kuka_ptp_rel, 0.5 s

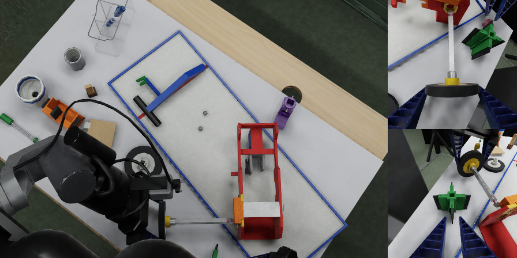R joints -37 -47 70 -70 50 -57 -34, 195 -80 70, -34 80 -50, 92 40 0, 24. L joints 15 32 -19 -113 55 60 127, 177 105 60, 14 -62 -77, -76 -57 32, 84. Camera 146 -2 1197, 19 14 -97, 59 -81 0

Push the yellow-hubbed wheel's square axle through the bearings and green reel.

R: PTP_REL {A1 0.28, A2 2.14, A3 0.71, A4 0.65, A5 0.76, A6 1.70, A7 0.33}
R: GRIP(24.6)
L: GRIP(43.4)
